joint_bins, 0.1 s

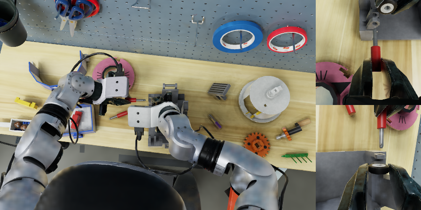R joints -52 -25 72 0 -9 49 20, 277 14 79, 41 39 -82, 86 12 49, 23. L joints -44 29 -28 55 2 -12 -62, 285 89 62, 7 -66 -75, -99 -12 1, 11. Camera 105 -19 811, 23 3 -97, 14 -99 0

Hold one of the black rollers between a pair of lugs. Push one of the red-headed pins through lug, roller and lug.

128 128 128 127 128 129 128 0 128 128 128 128 128 128 128 0
